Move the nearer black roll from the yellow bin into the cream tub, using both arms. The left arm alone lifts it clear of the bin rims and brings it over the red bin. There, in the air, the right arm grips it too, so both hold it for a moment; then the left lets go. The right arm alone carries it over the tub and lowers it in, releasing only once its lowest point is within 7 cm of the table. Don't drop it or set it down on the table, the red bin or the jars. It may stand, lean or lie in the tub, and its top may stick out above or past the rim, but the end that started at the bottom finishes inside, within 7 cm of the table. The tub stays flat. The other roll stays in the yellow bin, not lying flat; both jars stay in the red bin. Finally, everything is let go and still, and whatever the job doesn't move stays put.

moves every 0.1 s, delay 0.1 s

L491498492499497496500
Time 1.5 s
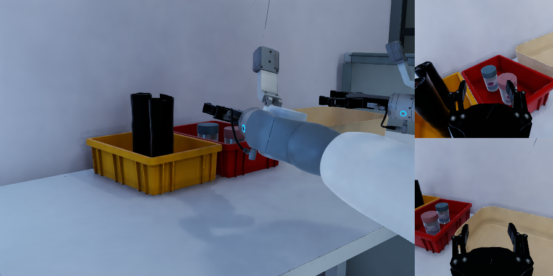C512 R570541536415497552552494585072e690548452 L510543497471503596593526528073e556541357

L481497484498494493500
L474494477498491491500
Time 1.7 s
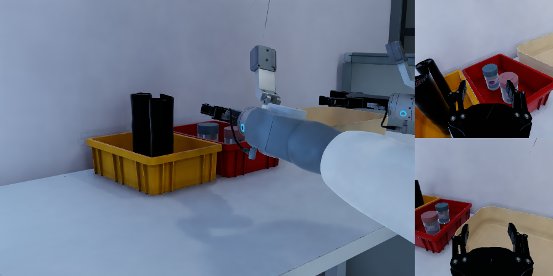C512 R570541536415497552552494585072e690548452 L506542494466506594592521532073e556541355

L473495475498490489500
L482496483499493493500
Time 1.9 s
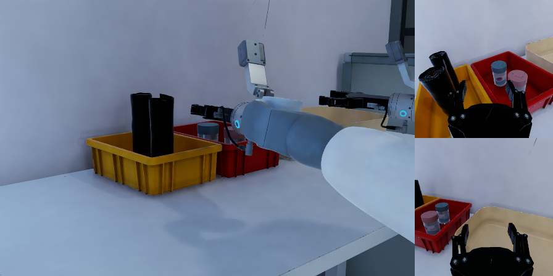C512 R570541536415497552552494585072e690548452 L501542490462510592592515537073e557541354

L483496484498494494500
L482497482498494492500
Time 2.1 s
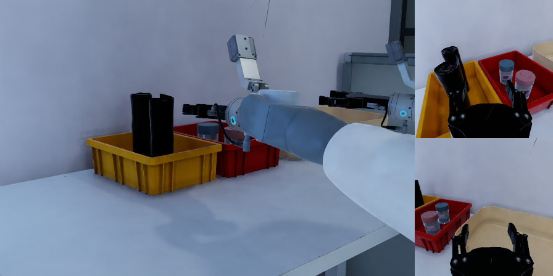C512 R570541536415497552552494585072e690548452 L497541486458514590591510541073e557541352

L480494482499493493500
L489497490499496497500
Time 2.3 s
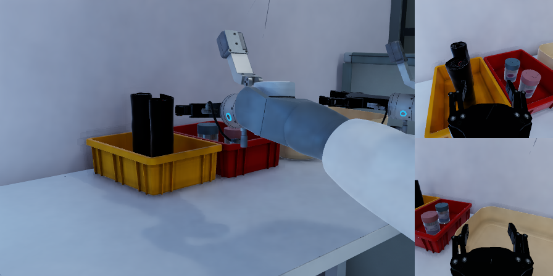C512 R570541536415497552552494585072e690548452 L494541483455516588589507545073e558541352

L492497492499497497500
L491499491499497496500
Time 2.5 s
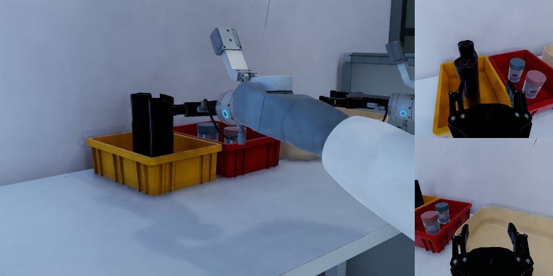C512 R570541536415497552552494585072e690548452 L493540482454518587589506546073e558541351

L490497491500496497500
L492498492499497497500
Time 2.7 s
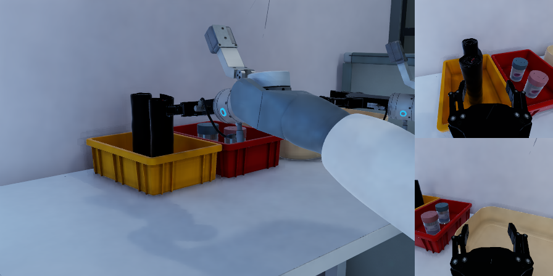C512 R570541536415497552552494585072e690548452 L491540480452519586587504548073e558541351

L494499494499498497500
L494498495500498498500
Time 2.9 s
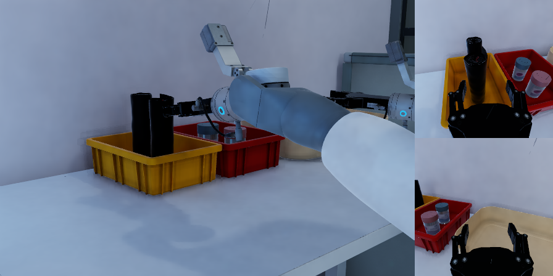C512 R570541536415497552552494585072e690548452 L490540479451521585587502549073e558541351

L494498495500498498500
L494498495500498498500
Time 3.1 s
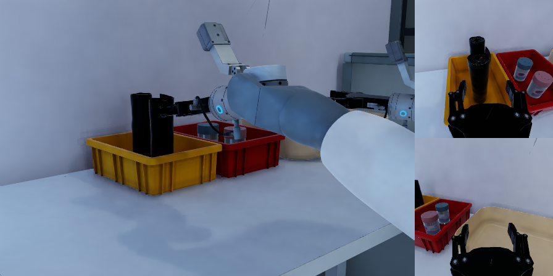C512 R570541536415497552552494585072e690548452 L489540478450522584586501551073e558541351

L495498495
L498499498
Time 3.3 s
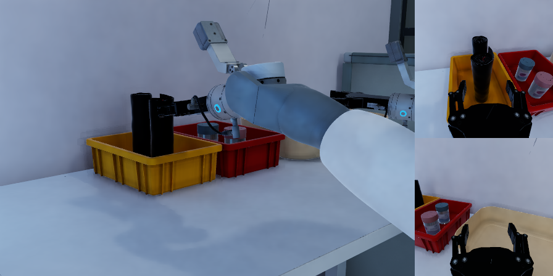C512 R570541536415497552552494585072e690548452 L487539477450522584586500551073e558541351

hold
hold
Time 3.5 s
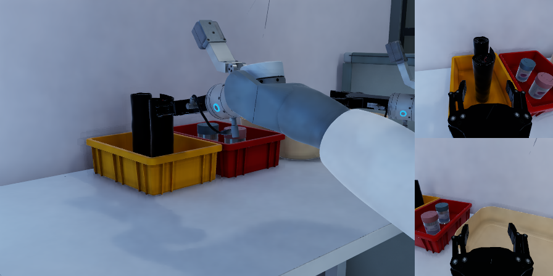C512 R570541536415497552552494585072e690548452 L487539478450522583586500552073e557541352

hold
L493501511
L487502521
L489499518
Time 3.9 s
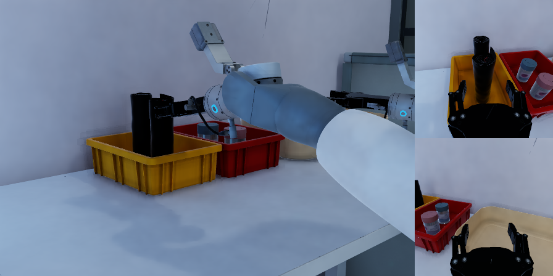C512 R570541536415497552552494585072e690548452 L485540481450523583586500552073e556541354

L491498516
L491499515
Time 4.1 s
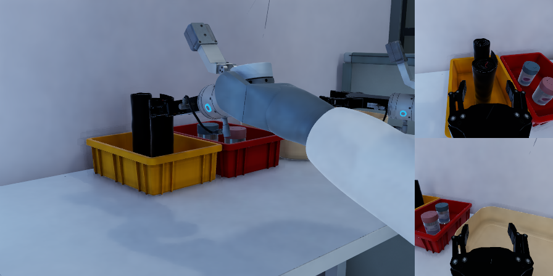C512 R570541536415497552552494585072e690548452 L483540483449522583586500552073e555541358

L491499515
L492498513
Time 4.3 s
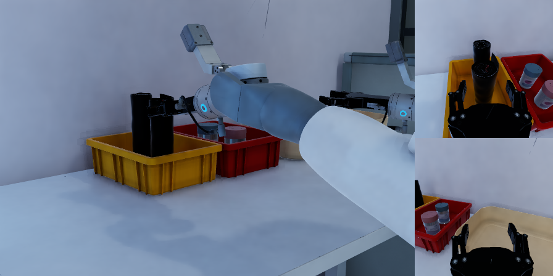C512 R570541536415497552552494585072e690548452 L481540486450522583586500552073e554541361

L494499511
L496499509
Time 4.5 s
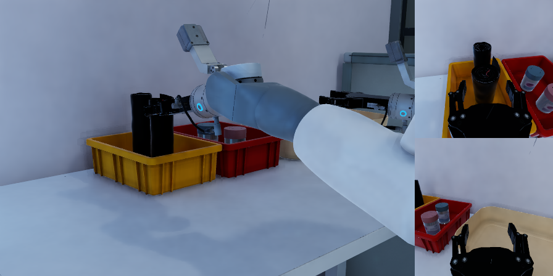C512 R570541536415497552552494585072e690548452 L480541488449522583586500552073e553540363

L496499508
L496499507
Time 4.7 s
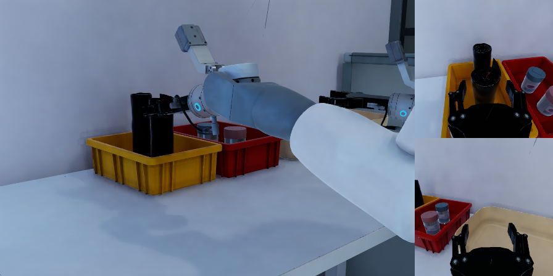C512 R570541536415497552552494585072e690548452 L479541490450522583586500552073e552540365

L496499507
L497499507
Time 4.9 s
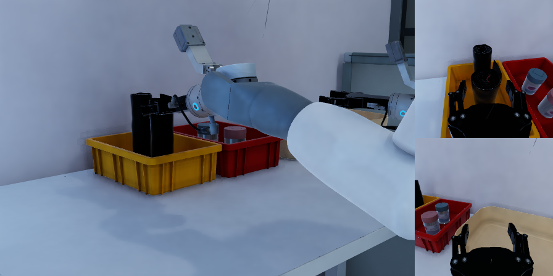C512 R570541536415497552552494585072e690548452 L478541491449522583586500552073e552540365

L498499505
L499499502
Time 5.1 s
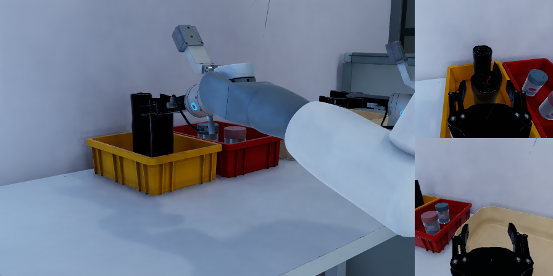C512 R570541536415497552552494585072e690548452 L478541492449522583586500552073e551540366

hold
hold
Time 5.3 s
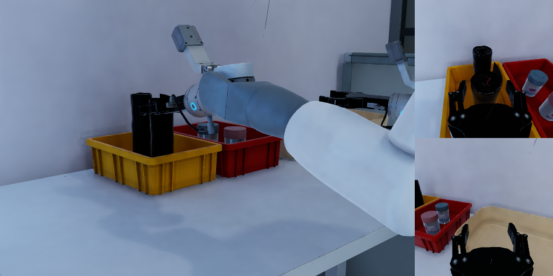C512 R570541536415497552552494585072e690548452 L478541492450522583586500552073e551539366

L500499501500499500460
L500499501500499500460
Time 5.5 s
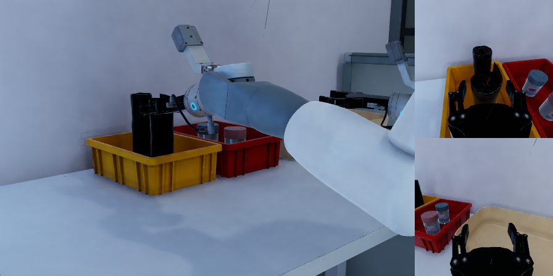C512 R570541536415497552552494585072e690548452 L478541492449522583585500552055e551540367

L500499501500500500460
L500499500500500500460
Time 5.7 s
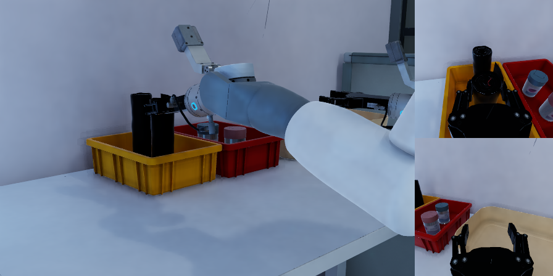C512 R570541536415497552552494585072e690548452 L478541492449522583585500552047e551540367

L500499500500500500460
L500500500500500500460
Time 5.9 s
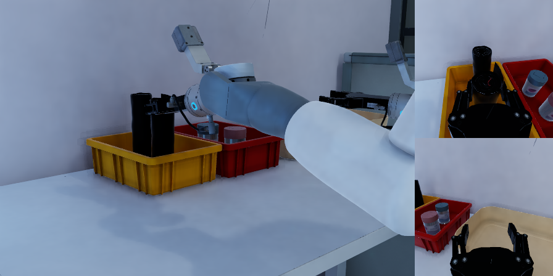C512 R570541536415497552552494585072e690548452 L478541492449522583585500552047e551540367

L500485500
L501471501
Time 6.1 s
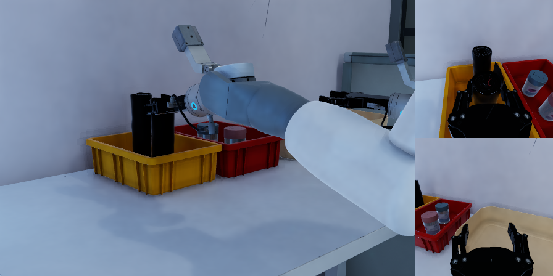C512 R570541536415497552552494585072e690548452 L479540492450524583586500552047e551539367

R492497496499498499500 L503459504501503501490
R484494493498496497500 L506459507501507501490
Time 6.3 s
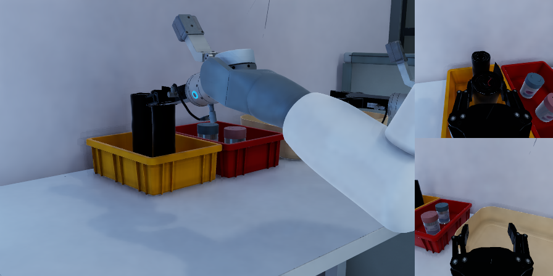C512 R569541536414498552552494585072e689548452 L479533493451524584586500550047e549538368

R480490490498495497500 L507460507501508501490
R475486488498494497500 L511464511501509501490
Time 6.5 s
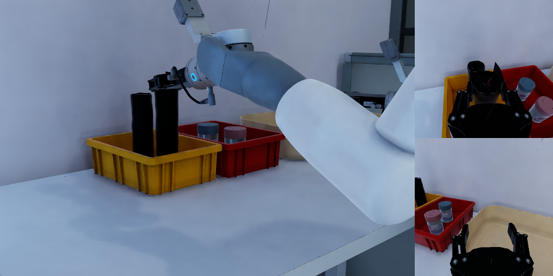C512 R565540534413501549549494587072e688548454 L481526494456524587589500545047e546536369

R470485486497492496500 L516467516501510500490
R469483485498492496500 L518470517501510500490
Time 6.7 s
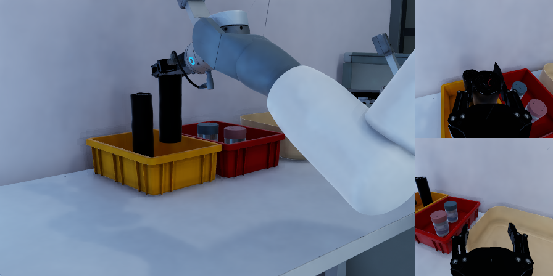C512 R558537531410507543543495590072e684547458 L485519498464524590593500537047e543534371

R469483486498492496500 L522476520501510501490
R468484484497492496500 L524484523501510501490
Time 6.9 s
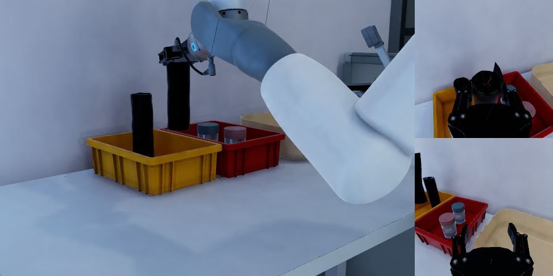C512 R554536529408510539539495592072e681547460 L488515501469523592595500532047e541532373

R469483486497492496500 L526489524500510500490
R469485486497492495500 L527492524500510500490
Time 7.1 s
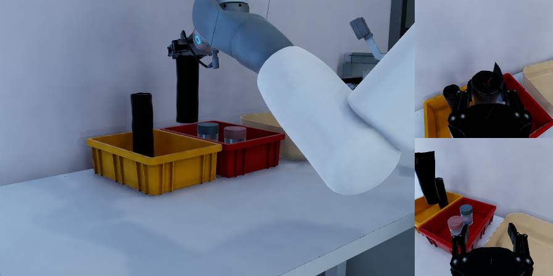C512 R548533526407514533533496594072e677546464 L494513506476523594597500525047e540531375

R469485487497492495500 L527494525501511500490
R471486486498493496500 L525497523501510500490
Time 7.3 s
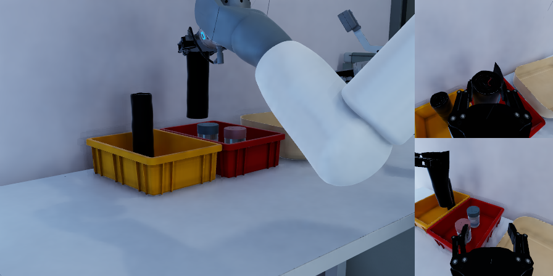C512 R540530522406519527527497596072e671544468 L501512512485523596599500516047e538529379

R481490492499496498500 L515497515500506500490
R485492493499496498500 L513497512500505500490
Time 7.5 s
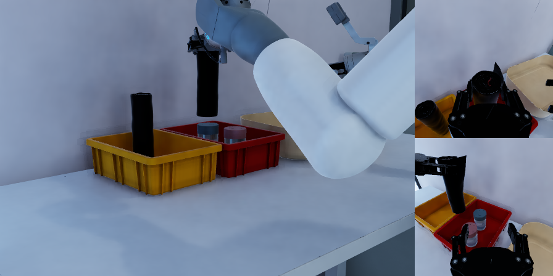C512 R537528521405521524524498597072e668543470 L504512514489523597599500512047e538528380

R485494493498496497500 L513498512500505500490
R485492493498496498500 L514499512501505500490
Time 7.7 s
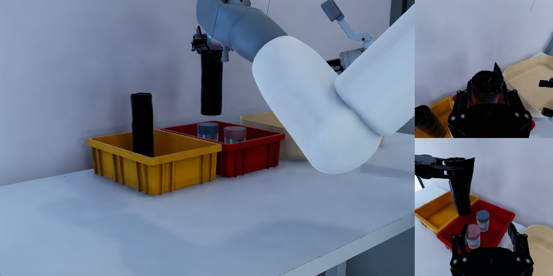C512 R534527519405523521521498598072e665542472 L506512517492523597600500508047e538527382

R488494494499497499500 L511499510501504500490
R490496495499498499500 L508500508
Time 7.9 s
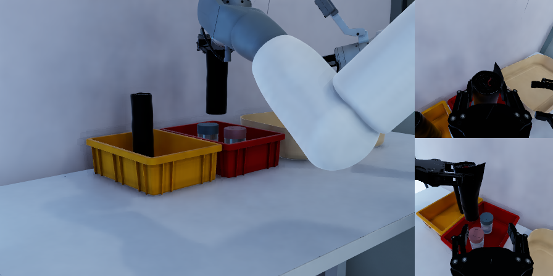C512 R532526519405524520520499598072e664541473 L508512518494523597600500506047e538527383

R492498495499498499500 L507499507500502500490
R493497496499498499500 L507498506500503500490
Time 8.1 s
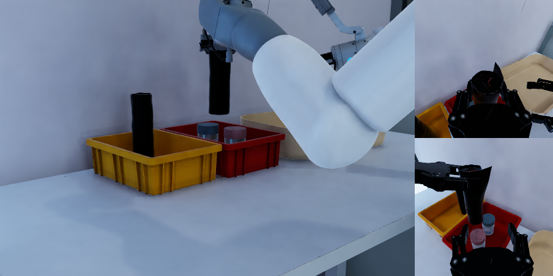C512 R531525518405524518519499598072e662541474 L509512519495523597600500505047e538526384

R493498497499498498500 L506498506
R493497496 L505498506501502500490
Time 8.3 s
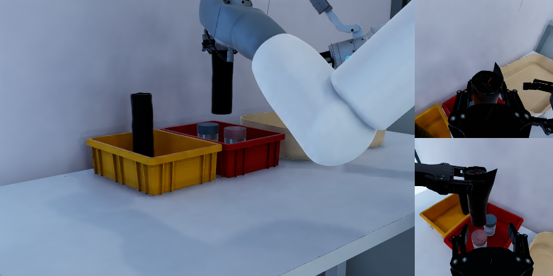C512 R530525517405526517518500598072e661540474 L510512520497523597600500503047e537526385

R493497496499498499500 L506499505
R496499497 L503500503
